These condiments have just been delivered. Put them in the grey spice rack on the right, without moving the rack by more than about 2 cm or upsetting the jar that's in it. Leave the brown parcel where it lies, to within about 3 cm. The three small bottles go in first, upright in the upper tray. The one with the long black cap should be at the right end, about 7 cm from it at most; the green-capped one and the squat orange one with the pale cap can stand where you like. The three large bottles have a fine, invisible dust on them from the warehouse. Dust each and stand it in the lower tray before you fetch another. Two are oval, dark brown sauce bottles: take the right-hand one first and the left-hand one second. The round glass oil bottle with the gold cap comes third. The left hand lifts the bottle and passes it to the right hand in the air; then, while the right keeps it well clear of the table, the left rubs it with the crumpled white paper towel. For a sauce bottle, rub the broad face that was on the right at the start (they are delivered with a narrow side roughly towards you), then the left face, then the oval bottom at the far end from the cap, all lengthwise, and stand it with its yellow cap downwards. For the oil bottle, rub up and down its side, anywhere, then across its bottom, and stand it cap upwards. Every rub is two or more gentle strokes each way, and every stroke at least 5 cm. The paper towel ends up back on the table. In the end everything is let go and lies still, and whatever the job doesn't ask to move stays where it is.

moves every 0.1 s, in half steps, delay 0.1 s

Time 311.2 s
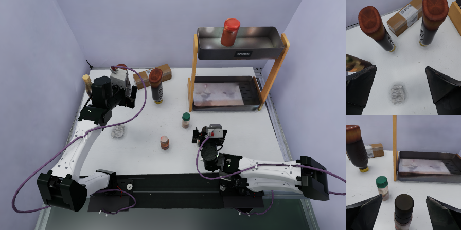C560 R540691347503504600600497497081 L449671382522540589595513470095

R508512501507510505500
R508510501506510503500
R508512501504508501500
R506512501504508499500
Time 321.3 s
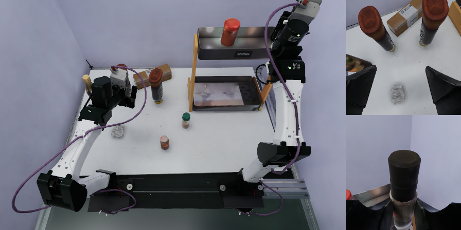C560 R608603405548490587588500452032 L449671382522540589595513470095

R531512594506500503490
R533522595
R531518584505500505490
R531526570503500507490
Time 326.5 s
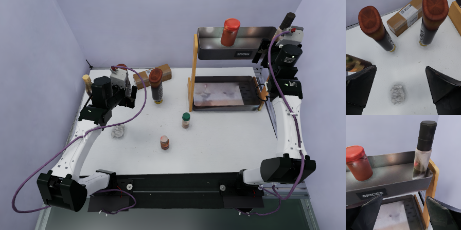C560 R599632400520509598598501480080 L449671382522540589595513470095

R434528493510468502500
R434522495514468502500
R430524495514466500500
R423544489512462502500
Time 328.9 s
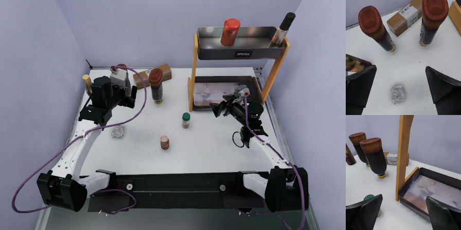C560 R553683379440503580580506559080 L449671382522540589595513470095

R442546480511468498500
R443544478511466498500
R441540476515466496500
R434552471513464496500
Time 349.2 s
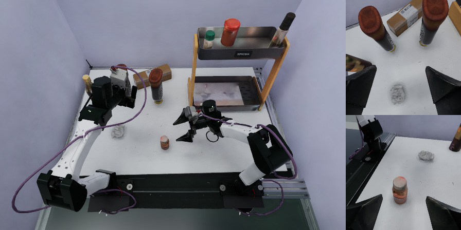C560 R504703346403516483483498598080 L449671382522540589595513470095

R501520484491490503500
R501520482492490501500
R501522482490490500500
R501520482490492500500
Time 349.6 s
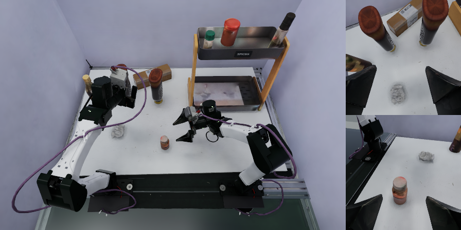C560 R504703346403515483482497598080 L449671382522540589595513470095

R503518484490492500500
R502512488494494501500
R501502494
hold
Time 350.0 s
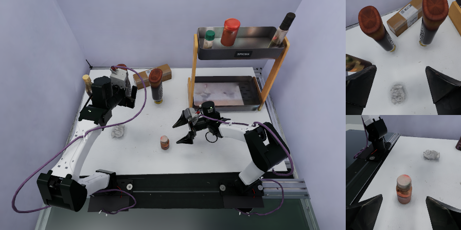C560 R504706344403514478478502598080 L449671382522540589595513470095

hold
hold
hold
R480508499
R460518495
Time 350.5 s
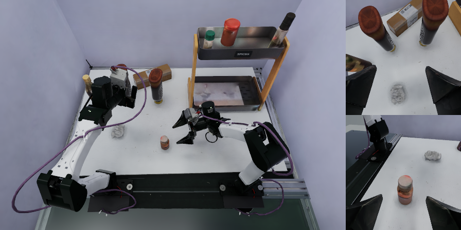C560 R504706344403513477477501597080 L449671382522540589595513470095

R462518496
R459520501499506496500
R464512510501512496500
R462510512502512498500
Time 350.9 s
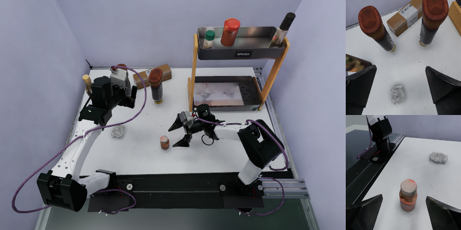C560 R498709341404513474474502597080 L449671382522540589595513470095

R464512510500510498500
R471510514500512498500
R479506517500512498500
R481504517500512498500
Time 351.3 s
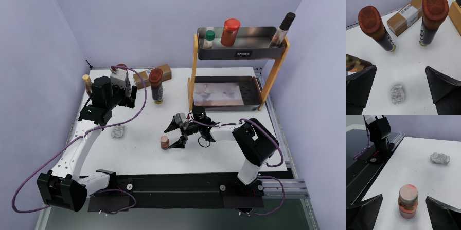C560 R494710340404513474474502597080 L449671382522540589595513470095

R481504515500510498500
R480508513500510498500
R478506513500510498500
R480502513502510498500
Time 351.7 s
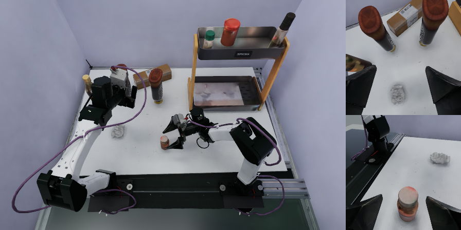C560 R492712339404513474474502597080 L449671382522540589595513470095

R485500516502510498500
R489496518502510498500
R493496519500510498500
R493498519500508498500
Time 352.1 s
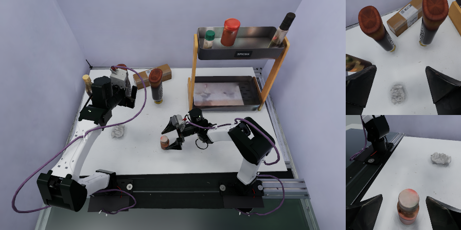C560 R491712339404514475475502597080 L449671382522540589595513470095

R493496519500508498500
R493496517500508498500
R493494515502506500500
R494492509
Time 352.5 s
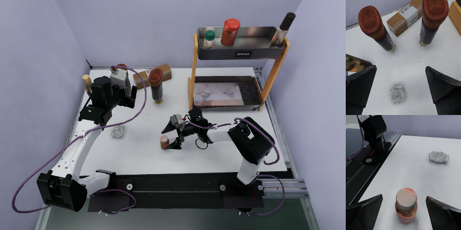C560 R491713340404515477478502597080 L449671382522540589595513470095

R495494505
R498496502
R498496500
hold
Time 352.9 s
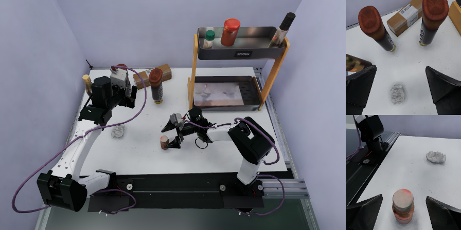C560 R490712341403515479479502598080 L449671382522540589595513470095

hold
R498498498500498500460
R500500498500498500460
R500500498500498500460
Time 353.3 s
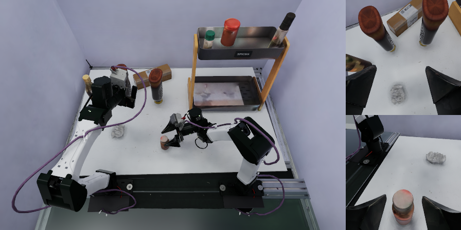C560 R490712341403514479479501598041 L449671382522540589595513470095

R500502498500500500460
R502502498498500500462
R502502498498500500462
R502502498500500500462
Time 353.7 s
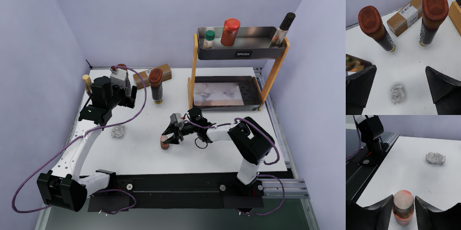C560 R490712341403514479479501598038 L449671382522540589595513470095

R502472498
R502442498
R515412509500508500490
R527384523502516502490
R542370539506526503490
R556374554504536503490
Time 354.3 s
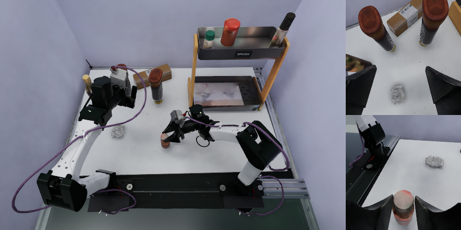C560 R491702341403515481481502598038 L449671382522540589595513470095

R570386566500544500490
R576394567498548498490
R582394570498552498490
R584390571498554498490
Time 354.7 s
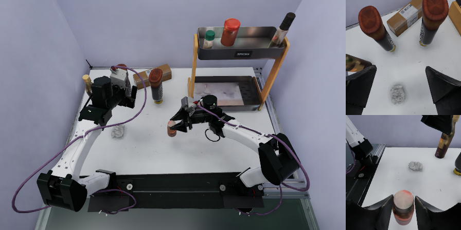C560 R501686350401514500500500600038 L449671382522540589595513470095

R590390570500556500490
R592390570500556500490
R596394569500558500490
R598392569500558500490
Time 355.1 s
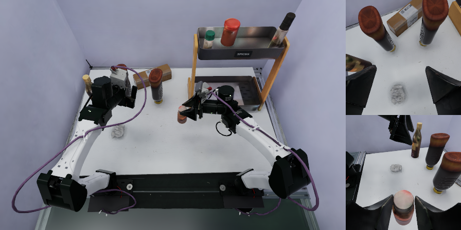C560 R513670361404514525525499597038 L449671382522540589595513470095

R600392567500560502490
R603392566502560502490
R605392562502560502490
R608390560504560503490
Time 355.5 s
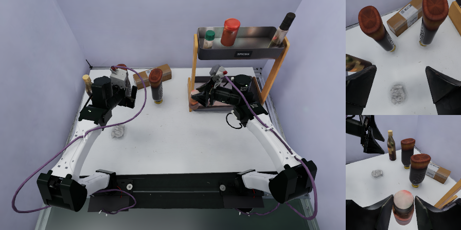C560 R528654373416514553553500585038 L449671382522540589595513470095

R610388559504562503490
R612390559504562503490
R612398561504562503490
R615408566502562502490
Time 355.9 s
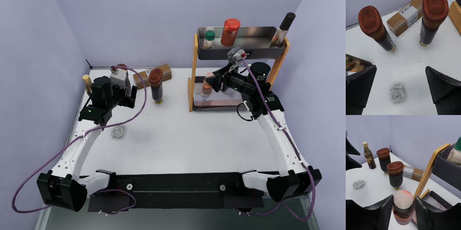C560 R542636381433511573573498568038 L449671382522540589595513470095

R615414564499562504490
R618412560501564504490
R618408556503564505490
R621408550506564503490
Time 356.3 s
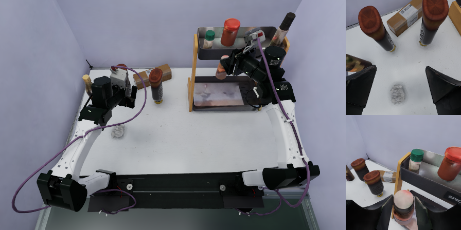C560 R557624392455511588589499546038 L449671382522540589595513470095

R622408548506564503490
R624412547508564503490
R623420543507562505490
R622426536507562505490
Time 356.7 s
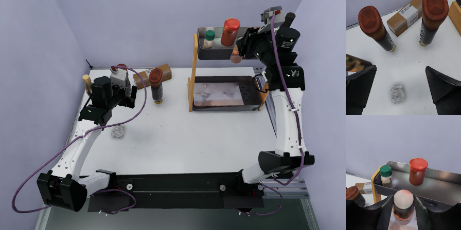C560 R571611401479508598598499521038 L449671382522540589595513470095

R594448520506548503490
R562468502506532503490
R538486488502520502490
R527484486504514501490
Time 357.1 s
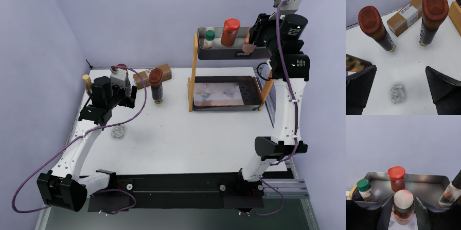C560 R580607405495508600600500505038 L449671382522540589595513470095

R525478486508512501490
R522472487510510500490
R518470489510508500490
R514470488510506500490
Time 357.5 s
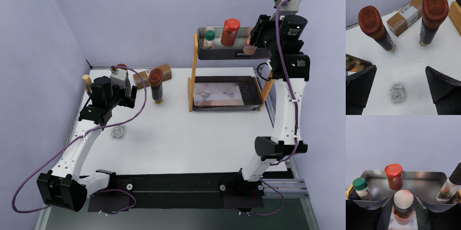C560 R582608405499510600600500501038 L449671382522540589595513470095

R506472489510502500490
R502474490510500502490
R499478492508500501490
R498492498
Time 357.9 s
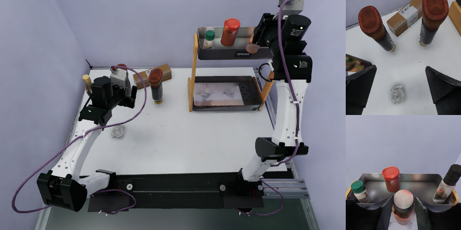C560 R583605403500505600600500500038 L449671382522540589595513470095

R497508506
R496518512
R496518510494498499490
R498516510
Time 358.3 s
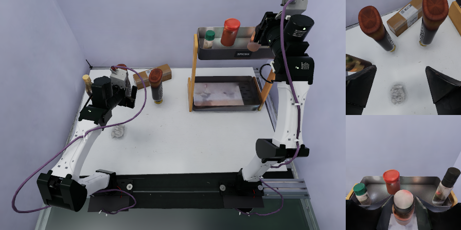C560 R583603402500503600600501500038 L449671382522540589595513470095

R497512508
R497512508
R497512508
R497512508
R497510506
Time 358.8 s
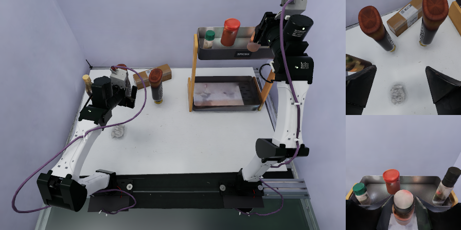C560 R583604403500504600600501500038 L449671382522540589595513470095

R498506502
hold
R499498496
R501496496
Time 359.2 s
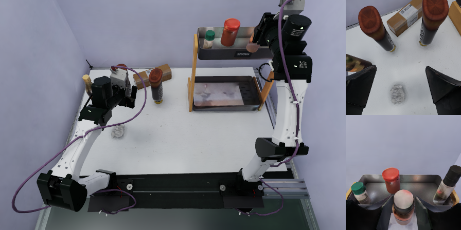C560 R583605404500505600600501500038 L449671382522540589595513470095

R501496496
R501494496
R501494496
R498494498
R499494496
R500494498
R500480524510500500490
R499468553518502501490
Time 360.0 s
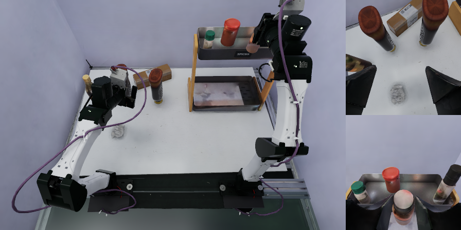C560 R583605404500506600600501500038 L449671382522540589595513470095

R501462569524502500490
R500484587520502501490
R503506594516502501490
R502506585514502500490
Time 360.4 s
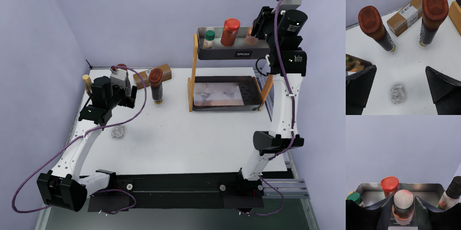C560 R583604413500499600600501500038 L449671382522540589595513470095

R503526567504502501490
R502540549494500501490
R503548533488500500490
R500558524484500501490
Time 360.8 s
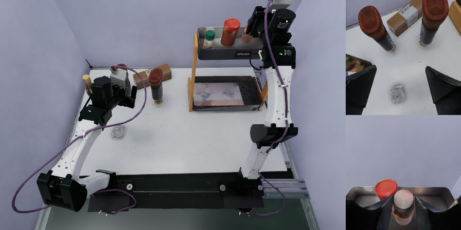C560 R584610424500501600600501500038 L449671382522540589595513470095

R499568520480500501490
R499572516478500500490
R499576516478500500490
R499578518478500500490
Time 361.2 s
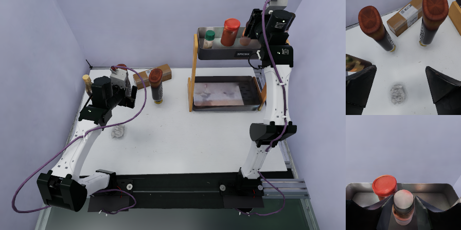C560 R584616426500507600600501500038 L449671382522540589595513470095

R499564516482500499490
R498552510486500500490
R499546508490500500490
R499548508492500499490
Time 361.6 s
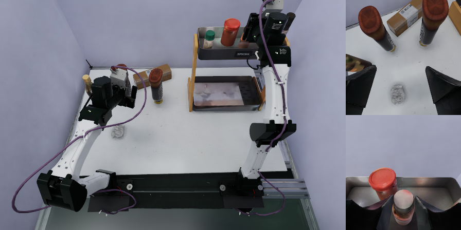C560 R584623427500514599600501499038 L449671382522540589595513470095

R499534504
R499500494
R500500488
R502506490
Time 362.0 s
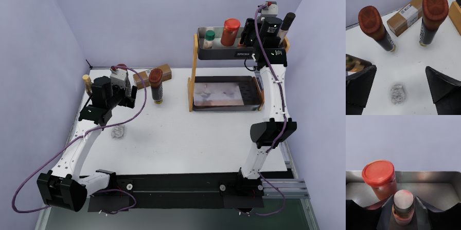C560 R584629429500516599600501499038 L449671382522540589595513470095

R502506490
R499506492
R499506492
R499506492
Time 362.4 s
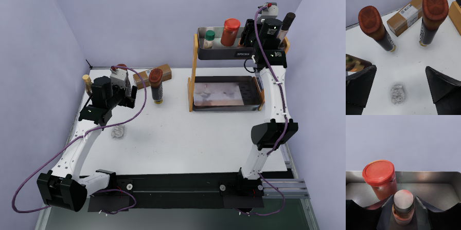C560 R584629429500515599600501499038 L449671382522540589595513470095

R499506492
R499506492
R499506492
R501506492
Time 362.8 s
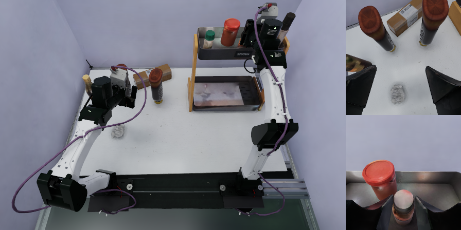C560 R584629428500514599600500500038 L449671382522540589595513470095

R501506496
R500506498
R500506498
R500506498
R500506498
R500506498
R500504500
R500506500
R500504500
R500504500
R500504500
R500504500498500502527 L511506508502500498500
R500504500498500502527 L520512515505500497500
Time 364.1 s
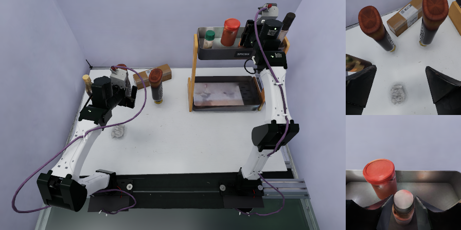C560 R584629427500514599600500500038 L449671382522540589595513470095

R500504500498500502526 L531520523507498495500
R500496502 L539530531507498495500
R500460500508500501500 L539532533507498493500
R499428494512500500500 L537526534509496493500
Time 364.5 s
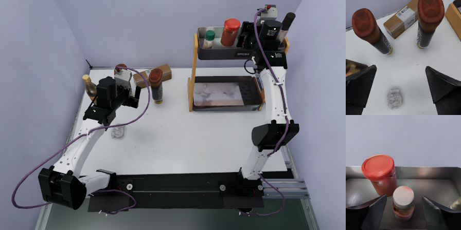C560 R584630427500518598600500500064 L455675385524539589594513469095

R499422494514500500500 L528514527511496494500
R483440481510490502531 L530512527511496492500
R468476470500480500531 L530514527511496492500
R466500474494478501519 L526514525510496491500
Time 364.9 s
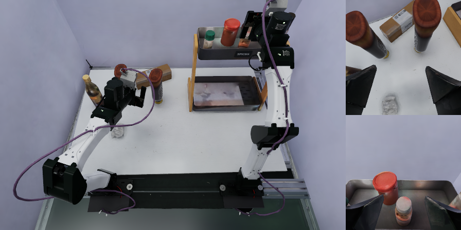C560 R583616423499508600600500501084 L458677388524535591595512470095

R453490456500470500500 L529520523509496493500
R442474436506464499500 L527518521509496493500
R437468427508460499500 L527516521511496494500
R431466426514458500500 L527518521510496491500
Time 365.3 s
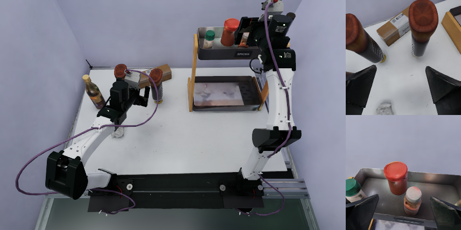C560 R577618416485513598599502515094 L463681391524532592595511472095

R426480433514456500500 L527518521510496491500
R426506443510458502500 L527516521510498491500
R421518450510456502500 L525516518511498492500
R416522454512454502500 L526518516511498492500
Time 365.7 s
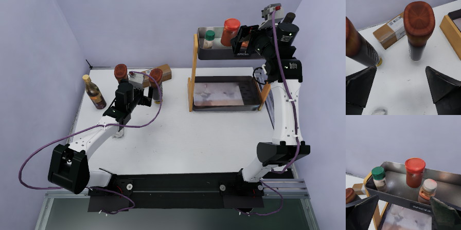C560 R569618405470511595595502530094 L466683394524529593596510472095

R418526454512454502500 L524516514511498492500
R418526454514454502500 L524516514511498492500
R420528454516454503500 L524514514511498492500
R423534453516454503500 L522514514511498492500
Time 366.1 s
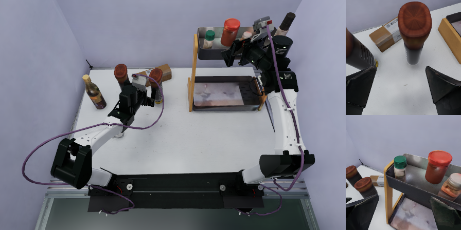C560 R558626397450510586587504550094 L469687396524524594596509473095

R425538453514454502500 L522514512510498491500
R427540453514454502500 L521514510510498491500
R429544452514454502500 L519514509510498491500
R431548450512454502500 L517516507510498491500
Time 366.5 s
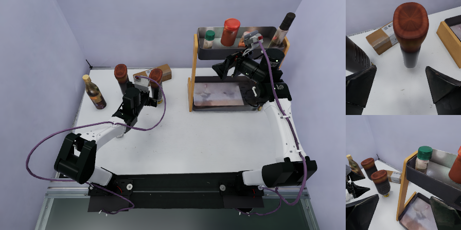C560 R549634389434508575575504566094 L472689398525520595596507474095

R435552449512454502500 L517518507510498491500
R438552447512454504500 L515516505510498491500
R440556446512454504500 L515514505511500492500
R440558444512454504500 L515512505511500492500
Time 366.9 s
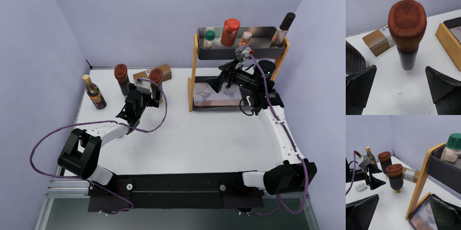C560 R541645382421506561561505579094 L474692399525516596596506474095

R443556442512454502500 L513512504511500492500
R445558440512454502500 L514512502510500491500
R450558437512454502500 L514512500510500491500
R452562437510454504500 L512512498510500491500
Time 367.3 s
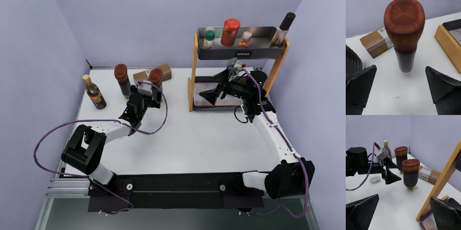C560 R534655374411504545545505589094 L475694400525512596596505474095

R454564436510454504500 L512512498510500491500
R456564434510454504500 L511514498510500491500
R459560439508456503500 L511512498510498491500
R469546452508466501500 L509508495509500493500
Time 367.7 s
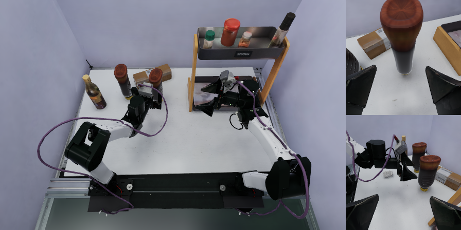C560 R529664365404502527527504596094 L477697400525508596597504474095

R474542461506470501500 L507504495507500493500
R477544466502474500500 L507502495507500493500
R479552468498476500500 L507504497505500493500
R480552472496478499500 L505510495503500494500
